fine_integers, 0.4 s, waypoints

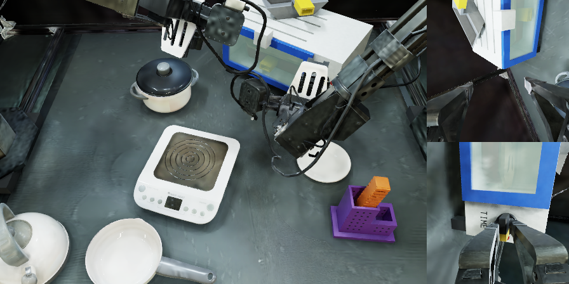R 97 -182 94, 89 -34 -30, 27 -13 95, 12. L 152 13 216, 69 -48 -55, -45 31 -84, 62. Camera -425 2 559, 63 2 -77, 1 -100 -2
9680,-18217,9410,16270,10956,8324,1158,15239,1332,21587,-11252,21548,-11644,6222

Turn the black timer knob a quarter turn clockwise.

9500,-18383,9239,16592,10232,9198,624,15228,1311,21632,-11300,21630,-11694,6225
